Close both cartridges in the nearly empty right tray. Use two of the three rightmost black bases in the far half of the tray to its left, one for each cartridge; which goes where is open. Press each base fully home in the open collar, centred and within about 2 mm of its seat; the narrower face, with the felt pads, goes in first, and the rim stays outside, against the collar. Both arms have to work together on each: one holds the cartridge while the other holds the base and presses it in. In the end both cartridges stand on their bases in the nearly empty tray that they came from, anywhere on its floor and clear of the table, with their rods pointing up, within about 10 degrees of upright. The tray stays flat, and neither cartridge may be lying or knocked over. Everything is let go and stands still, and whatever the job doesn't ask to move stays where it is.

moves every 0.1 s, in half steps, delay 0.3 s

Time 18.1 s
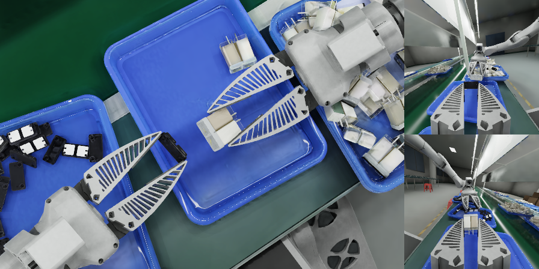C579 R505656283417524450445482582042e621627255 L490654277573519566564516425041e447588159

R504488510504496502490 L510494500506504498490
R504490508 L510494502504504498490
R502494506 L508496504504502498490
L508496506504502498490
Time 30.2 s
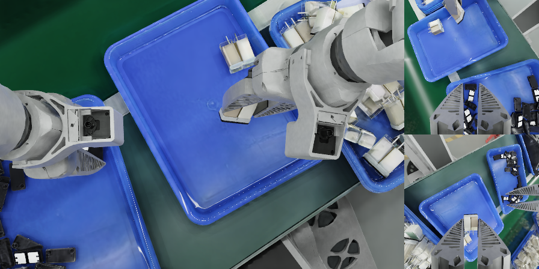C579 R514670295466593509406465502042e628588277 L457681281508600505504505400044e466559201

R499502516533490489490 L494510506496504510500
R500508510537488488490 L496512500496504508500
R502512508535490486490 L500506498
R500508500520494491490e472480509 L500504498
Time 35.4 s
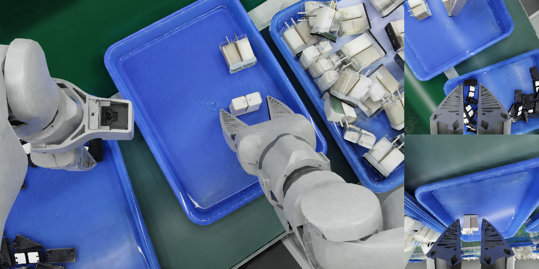C579 R517682298482579558404499472066e594566280 L455682283500600501501501400044e477558209

R496446510496498498484
R490460538492496496492
R485472557486494495500
R490480552490496496500
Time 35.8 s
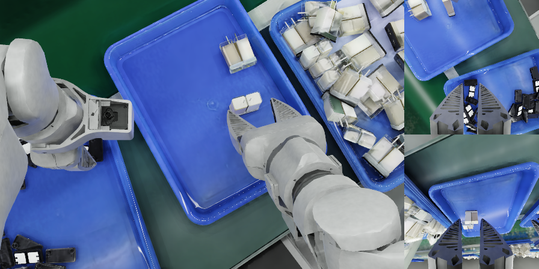C579 R518674298483581556404499472048e596559280 L455682283500600501501501400044e477558209

R490486554490496496500
R485494557486494495500
R487494557488496497500
R490504544490498498500
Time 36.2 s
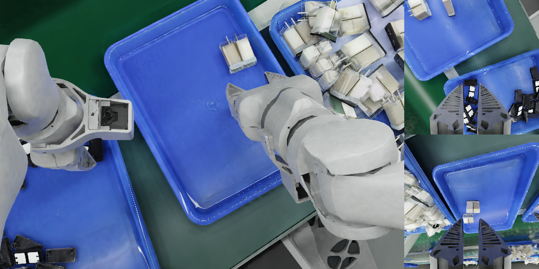C579 R516672309484586548405500469048e602555281 L455682283500600501501501400044e477558209

R491514530492498498500
R493518522494498498500
R493516514494498498500
R494514510494498498500
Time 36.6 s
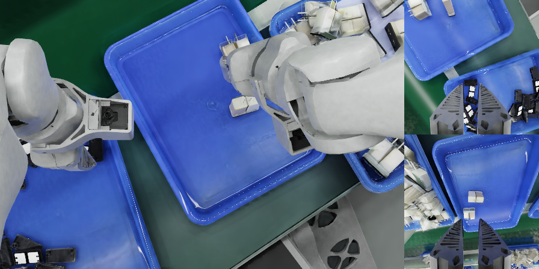C579 R515673319485589543406500467048e603556281 L455682283500600501501501400044e477558209

R494508504
R494508500
R494508498
R494508500
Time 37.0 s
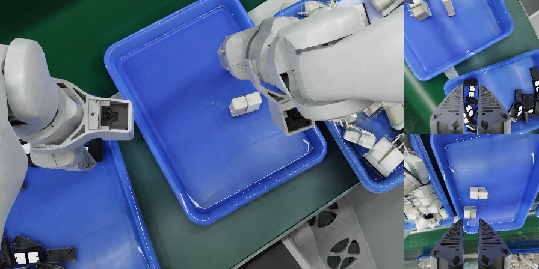C579 R514676322486590541406501467048e602558281 L455682283500600501501501400044e477558209

R494506500496498500500
R496506500
R494508500
R494506498
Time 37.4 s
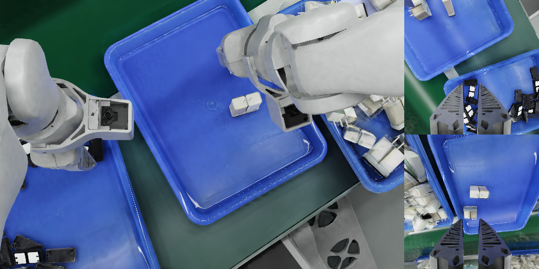C579 R514677323486590541406501466048e601559281 L455682283500600501501501400044e477558209

R496502496
R496498494
R496498494
R496498494
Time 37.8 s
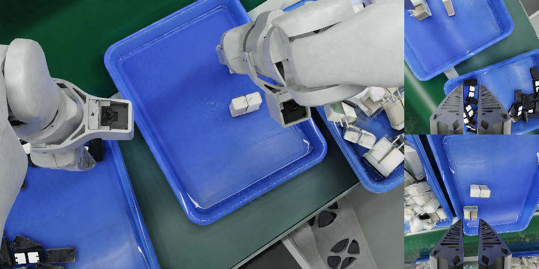C579 R514679324486591540406501466048e601560281 L455682283500600501501501400044e477558209

R496498494
R496498496
R498498496
hold
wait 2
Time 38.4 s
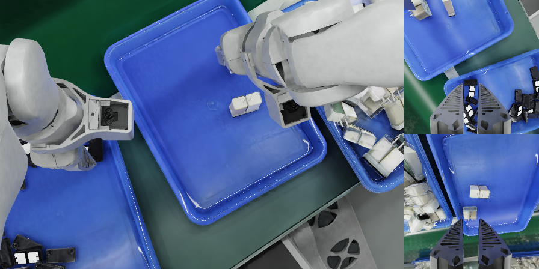C579 R514679323486591540406500466048e601560281 L455682283500600501501501400044e477558209

hold
R500504502 L500504502
R500508504 L500506502500498500500
R500508504 L502508500
R500510502500498500500 L502508500
R500512502 L502508500500496500500
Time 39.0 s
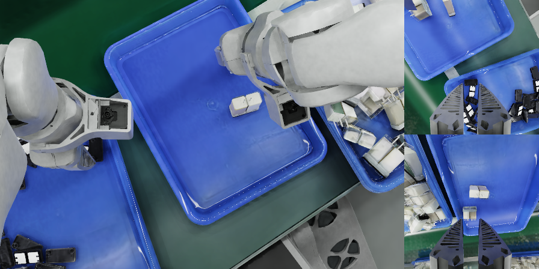C579 R513679323486591540406500466048e600560281 L455683284500600502501502400044e477558209

R502512504502496500500 L502510500
R502512506 L504510500500496500500
R506514506 L502512500500494500500
R506514506 L504512500e516508511
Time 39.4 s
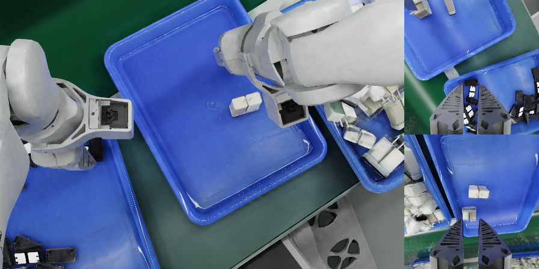C579 R512680323485591539406499465048e600561281 L455684284499600502503502400044e478559210

R506514504 L504512500e518508511
R506512504 L502502508500498502500
R506512506 L502504506
R506512506 L500508500
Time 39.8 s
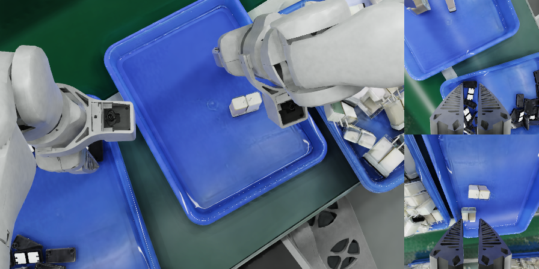C579 R512682323484591539407499464048e600562281 L456686283499600501505501400044e479560211

R506512506 L500508496
R504512506 L500508496
R502514506 L500508496
R504510506 L500508498
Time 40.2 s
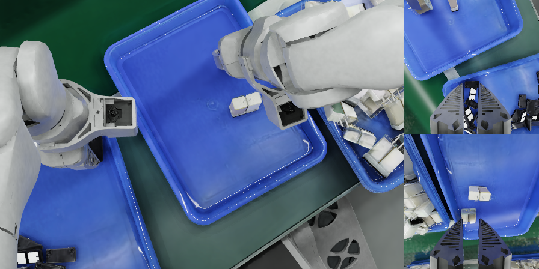C579 R513683323485591539407500464048e600563281 L456686284499600502506502400044e480560211

R502510506 L500508498
R502512506 L502508498
R502512504 L502506498
R502512504 L500506498
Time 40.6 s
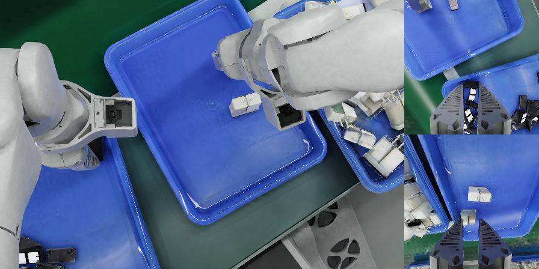C579 R512684323485591539407500464048e599563281 L456687284499600502506502400044e480561212

R500514502 L500506498
R500500500 L500500500
R500500500 L500500500
hold
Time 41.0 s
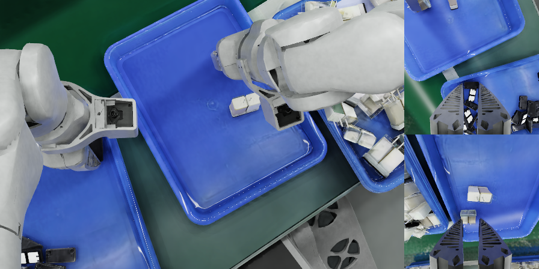C579 R512685324485591540407500464050e599564281 L456688284499600501506501400044e480561212

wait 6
R500498500
R500496500 L500502498
R504496502 L500504498
R508498504502500502500 L500504498
R510500504 L498506498
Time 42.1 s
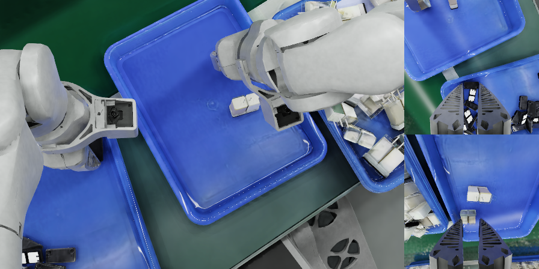C579 R512684323485590540407500464050e599564281 L456688284499600501506501400044e480562212

R510502508 L498506500
R508502508 L496506500
R506502508 L496504502
R506502508 L496502502
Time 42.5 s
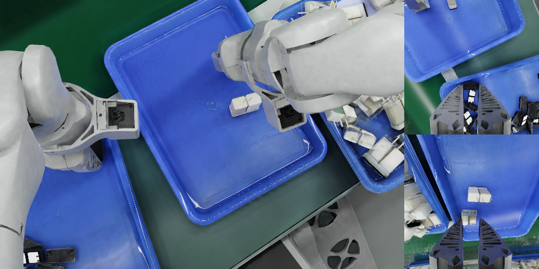C579 R513684323484590540407499464050e600563281 L456689283499600501506501400044e480562212

R504502508 L496502502
R504502506 L496500502
R502500504
hold
